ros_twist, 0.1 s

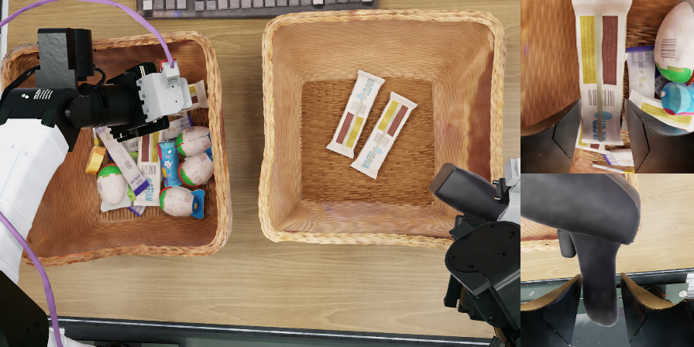R 205 -192 236, 40 -3 -92, -7 -100 0, 40. L 416 256 43, 20 -47 -86, -97 -24 -10, 45. Camera 286 -11 855, 3 11 -99, 2 -99 -11

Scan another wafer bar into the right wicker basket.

right_twist: {linear: {x: 0.000, y: 0.000, z: 0.000}, angular: {x: 0.00, y: 0.00, z: 0.00}}
right_gripper: {position: 0.000}
left_twist: {linear: {x: -0.076, y: -0.007, z: 0.112}, angular: {x: -0.14, y: 0.02, z: 0.20}}
left_gripper: {position: 0.040}
